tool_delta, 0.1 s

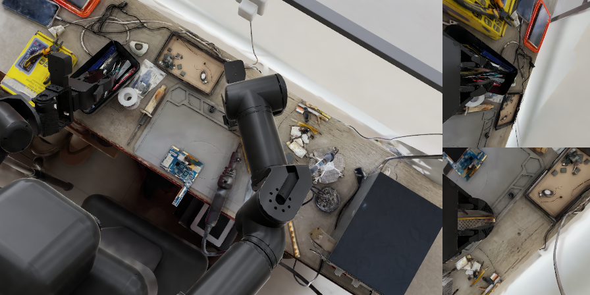R 54 1336 254, -1 100 0, 98 1 21, 29. L -312 1301 379, 41 70 59, 91 -24 -34, 25. Camera 1363, 0 99 14, 100 0 0

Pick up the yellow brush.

R501498508500500500501 L500500500500500500501
